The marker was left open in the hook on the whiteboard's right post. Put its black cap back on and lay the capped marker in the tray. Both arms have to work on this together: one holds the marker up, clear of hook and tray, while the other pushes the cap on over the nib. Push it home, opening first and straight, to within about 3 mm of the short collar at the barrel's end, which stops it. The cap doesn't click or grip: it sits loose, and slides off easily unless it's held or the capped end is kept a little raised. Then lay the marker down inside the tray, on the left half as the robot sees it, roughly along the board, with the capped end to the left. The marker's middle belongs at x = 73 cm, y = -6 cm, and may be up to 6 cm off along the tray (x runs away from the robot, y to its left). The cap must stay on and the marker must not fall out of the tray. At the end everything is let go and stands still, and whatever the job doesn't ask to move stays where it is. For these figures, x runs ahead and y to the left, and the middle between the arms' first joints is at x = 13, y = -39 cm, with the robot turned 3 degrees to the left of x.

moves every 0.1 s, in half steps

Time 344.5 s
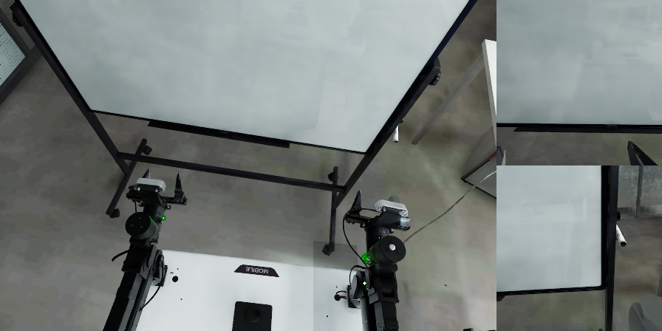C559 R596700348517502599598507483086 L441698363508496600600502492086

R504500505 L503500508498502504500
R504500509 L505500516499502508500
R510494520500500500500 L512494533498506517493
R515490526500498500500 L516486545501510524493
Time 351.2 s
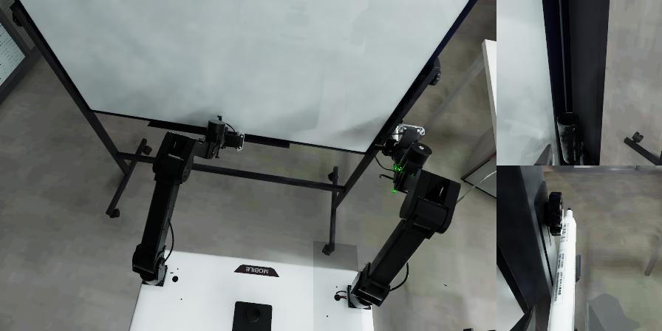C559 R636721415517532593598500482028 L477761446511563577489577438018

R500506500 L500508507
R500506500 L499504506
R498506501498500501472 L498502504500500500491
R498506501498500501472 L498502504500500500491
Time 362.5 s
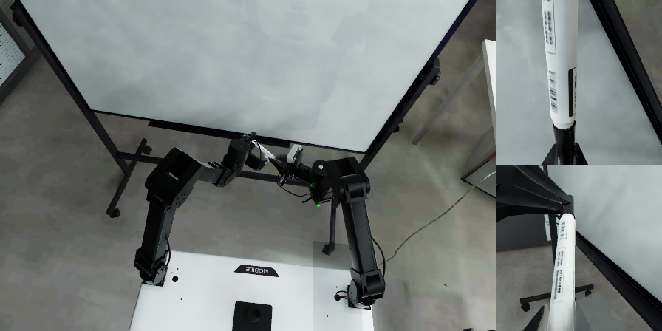C559 R524743406413498548548502587015 L502730418523539589446581479013

L502502499501502502513
L500502500501502502509
hold
hold
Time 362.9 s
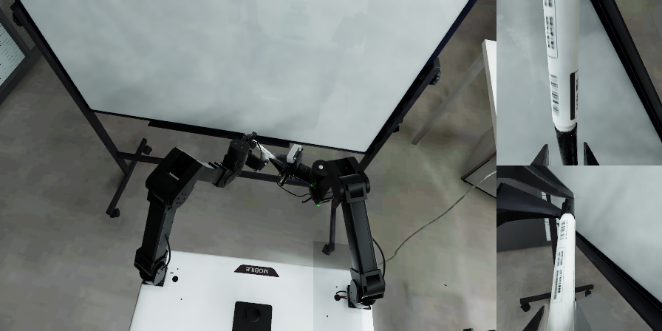C559 R524743406413498548548502587015 L503730418524538589446582480024

hold
L502502499
L504502499
L518510491
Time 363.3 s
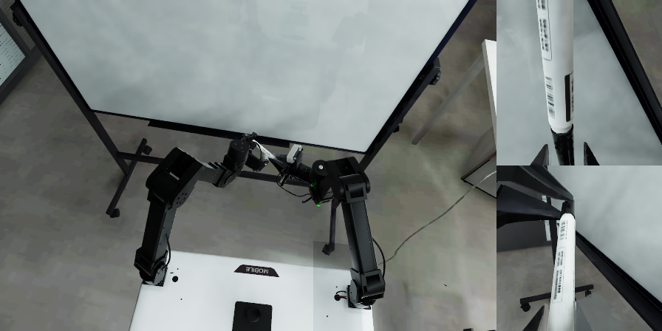C559 R524743406413498548548502587015 L503731418524539589445581480024

L534516485498502501500
L526510488
L521506492
L520510493499500498500
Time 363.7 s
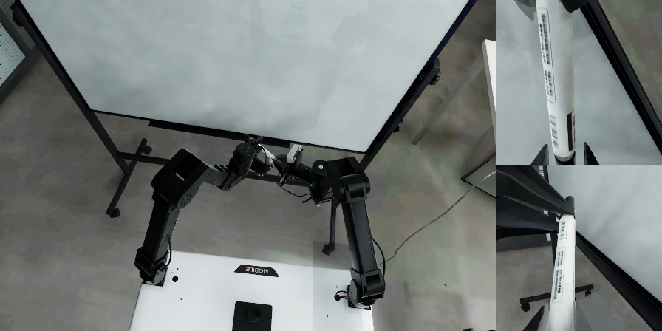C559 R524743406413498548548502587015 L508733416525539589444580480024

L524512489
L521508492
L516502495
L514502495500500500500
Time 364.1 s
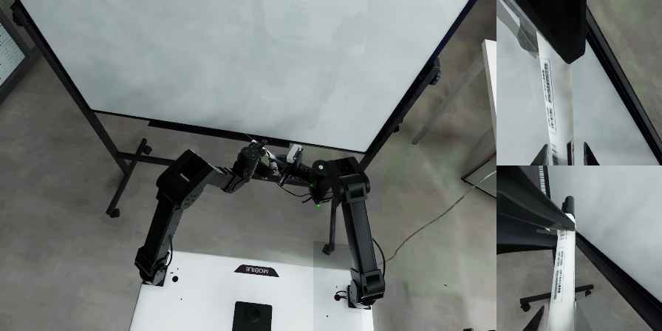C559 R524743406413498548548502587015 L512735414526540588444580480024

L512502496
L514504495
L514506495
L509506496
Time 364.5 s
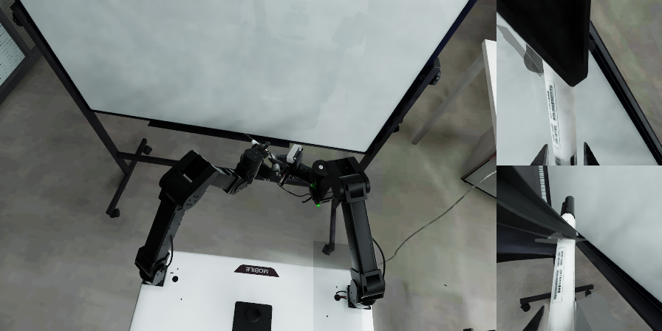C559 R524743406413498548548502587015 L514736413526540588443580481024

L504502499499500498483
L501498502499498498483
L501498502499498498491
L498498501499498498493
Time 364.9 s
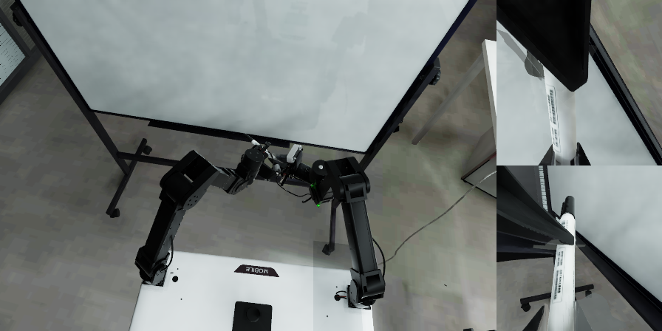C559 R525743406413498548548502587015 L514736413527540588443580480014

L498498501500498500493
L498498501500498500493
hold
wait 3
R500498500500500500514
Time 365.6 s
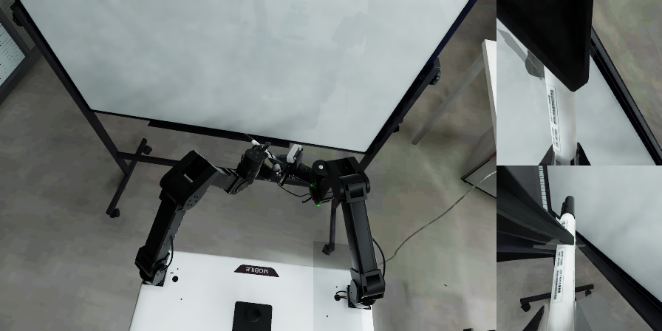C559 R525743406413498548548502587015 L514736413526541588444580480014

hold
R500500500500500500496
R500502500500500500487 L504500499
R500502500500500500493 L504498499
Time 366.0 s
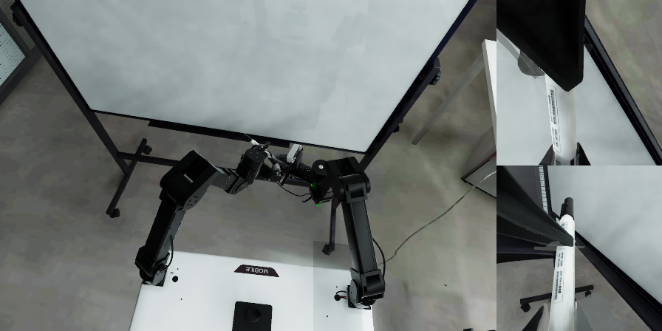C559 R524743406413498548548502588015 L514736413525541588443580479014

L504498499
L504500499
hold
R500502500500500500530 L500498500
R500502500500500500530 L498498501
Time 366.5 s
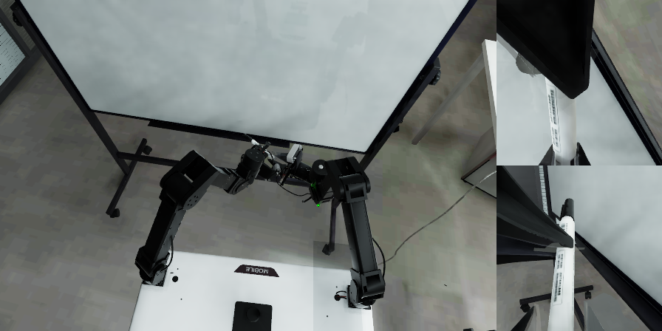C559 R524743406413498548548502588035 L514736413526541588443580479014

R505502496498500501518 L486492508
R511502494 L472488516
R522504489 L449492525497494500490
R531502485 L435502533496492501490
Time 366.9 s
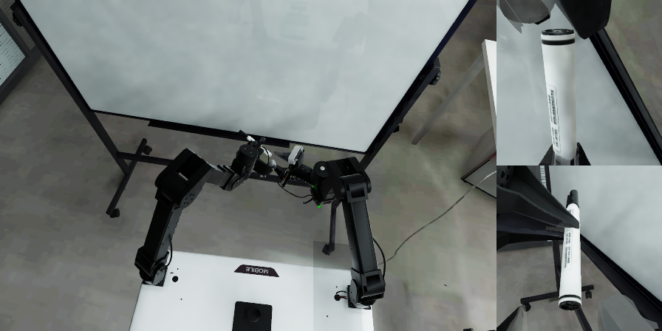C559 R526743405412498548548502588045 L508735417525541588445580478014

R526500488 L448506524496494501490
R526496488 L449514523494492502490
R529492486 L446518525494490502490
R530492483 L435522531491488502490
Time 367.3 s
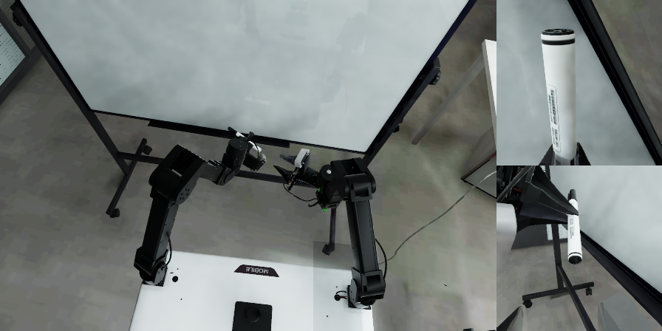C559 R532744402412498548548502588045 L498736422519543588446580473014

R534494485 L431524534491486502490
R532494483 L432528533491486502490
R532494483 L435530531490488500490
R518494491 L434528532490486500490
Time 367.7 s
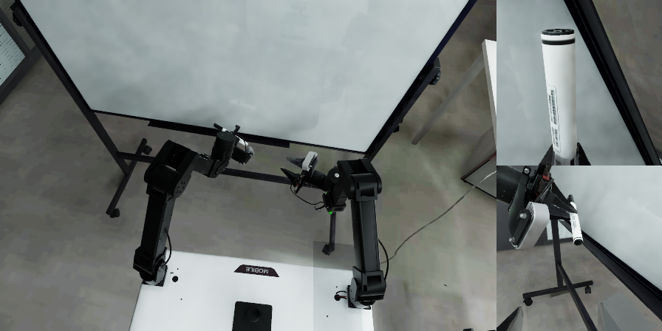C559 R538743399412498548548502588045 L485739429511547588448578465014

R508494497 L432528533490486500490
R502494499 L435530531490486500490
R500494500 L433530530490486500490
R500494500 L433530530490486500490
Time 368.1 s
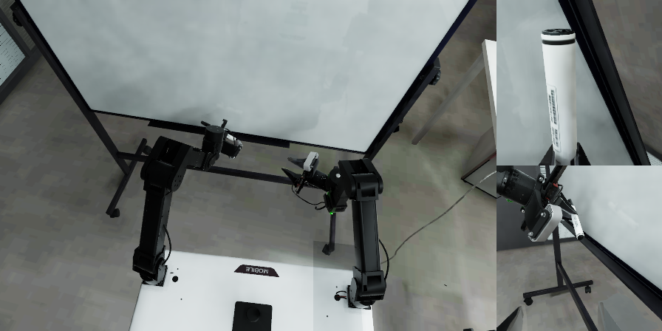C559 R538743399413498548548502588045 L474743435504550586451577458014

R500496500 L433528530490488500490
R500496500 L434530529488488501490
L434530529488486501490
L436530528488486501490
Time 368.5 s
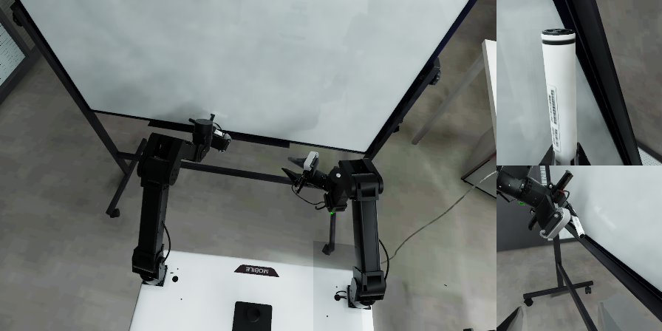C559 R538743399413497548548502588045 L461746442496554584455574450014

L459524515493492500490
L468524514493494498490
L472524516492494496490
L468524517492494496490
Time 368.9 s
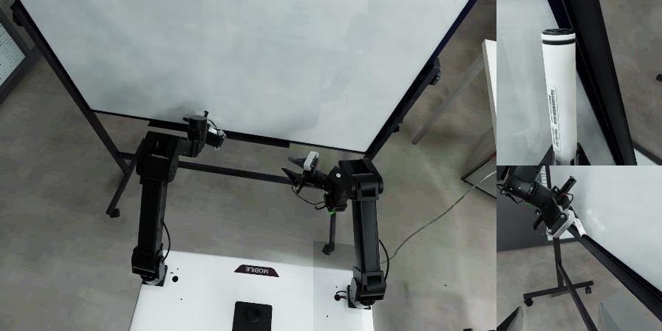C559 R538743399413497548548502588045 L455749446493557582458573446014

L470524513493494498490
L480520507495496496490
L492520506495498494490
L495520506497498492490
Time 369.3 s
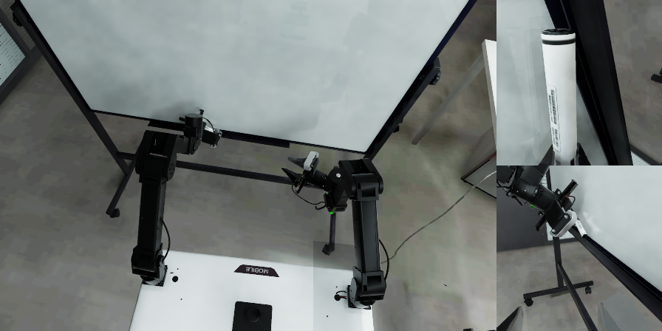C559 R538743399413497548548502588045 L450751449492558581462573443014

L494522505495498494490
L494522505495498494490
L495520506496498491490
L495522506496498491490
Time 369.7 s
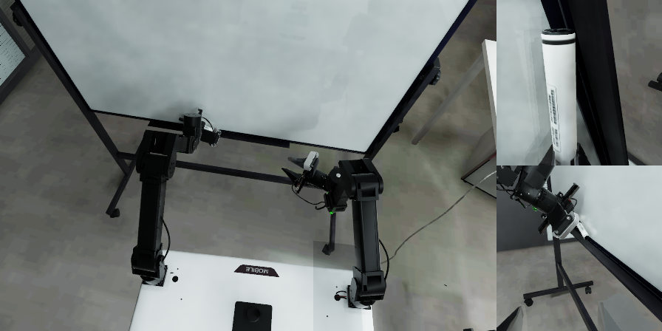C559 R538743399413497548548502588045 L450754450494559580465574443014

L495518504495498494490
L496514498
L498510497
L498508497
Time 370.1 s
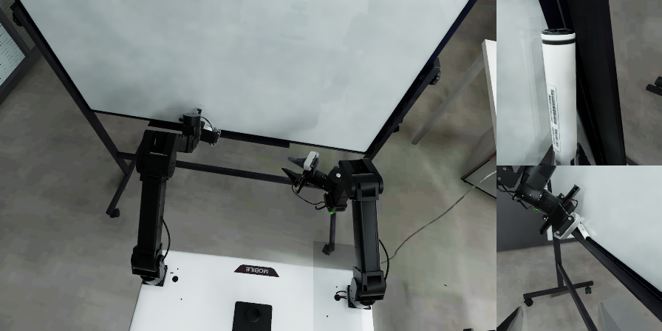C559 R538743399412497548548502588045 L449755451495560580467574442014

L498508497
L498510497
L498508497
L499504498
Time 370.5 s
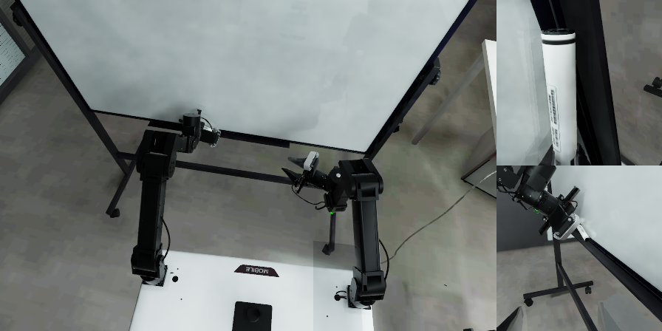C559 R538743399412497548548502588045 L449756451495561579468574441014

hold
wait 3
L498504501499500496490
L500508503500500493490
L500514503498500487490
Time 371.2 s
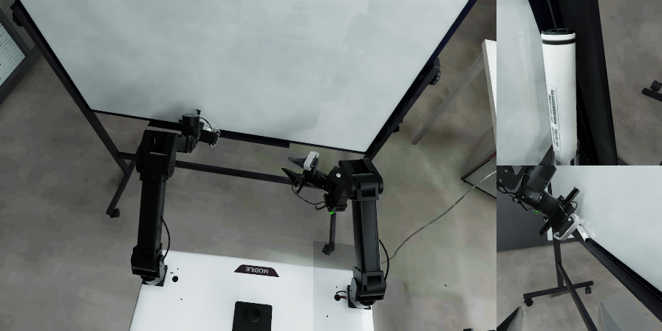C559 R538743399412497548548502588045 L449757451497562579470575440014

L499516506497500480490
L501516504497502480490
L501514502497500482490
L501512502498500487490
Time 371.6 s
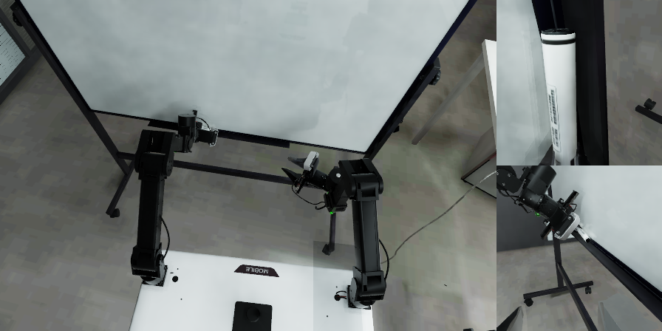C559 R538743399412497548548502588045 L449760452504563578479576439014

L501510502498500487490
L501506502498500491490
hold
L501502502500500500514
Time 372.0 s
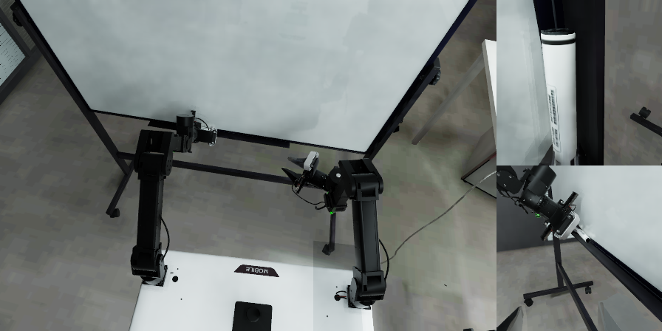C559 R538743399412497548548502588045 L449761452507564577483577438015

L501500502501500502506
hold
hold
hold
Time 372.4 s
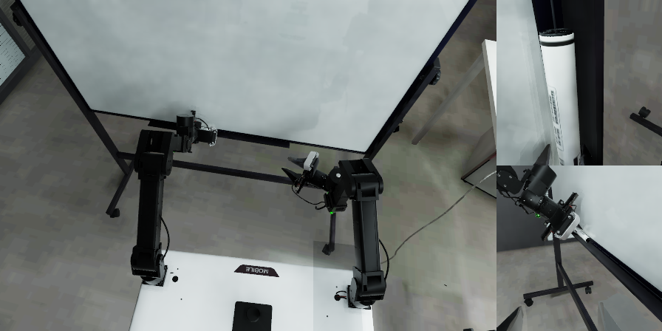C559 R538743399412497548548502588045 L449761452507564577483576438020

hold
L502498499
L502496496
L498488487
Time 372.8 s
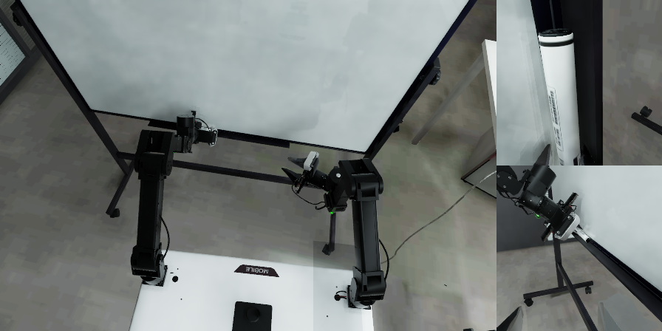C559 R538743399412497548548502588045 L449761451507563577483577439020

L495482476
L489468461
L481454452
L475440443
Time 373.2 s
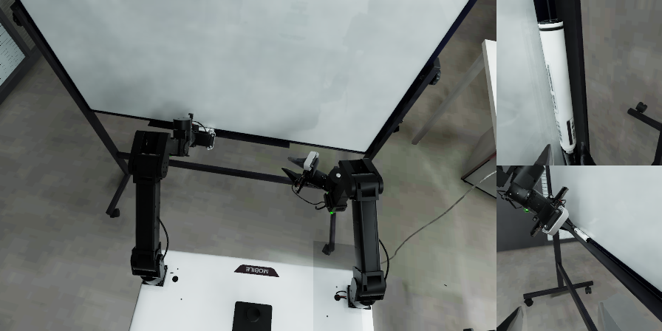C559 R538743399412497548548502588045 L447755443506564577482576438020

L473436437
L485460459
L494484485
L498500494
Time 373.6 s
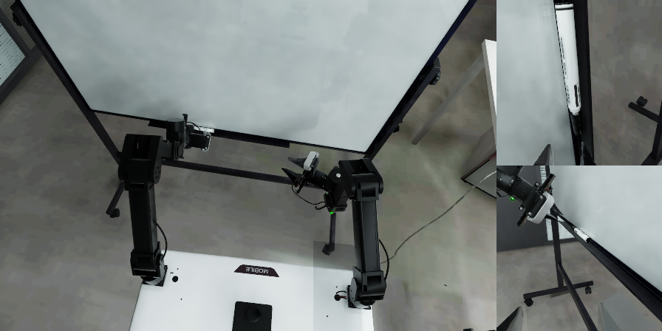C559 R538743399412497548548502588045 L444748437506563578482577439020

L498500494
L499500496
L499500496
L498498497
hold
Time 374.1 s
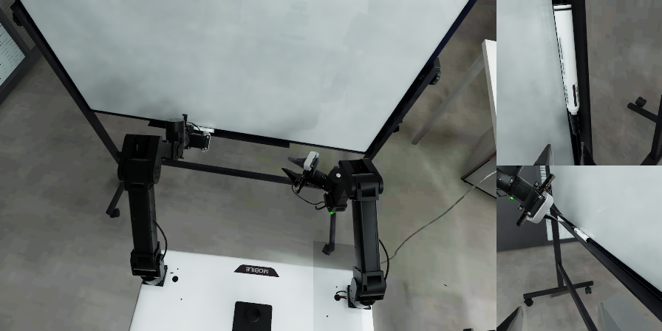C559 R538743399412497548548502588045 L444748437507563577483577439020

hold
hold
hold
L487506510499500498494
L472512523500502497494
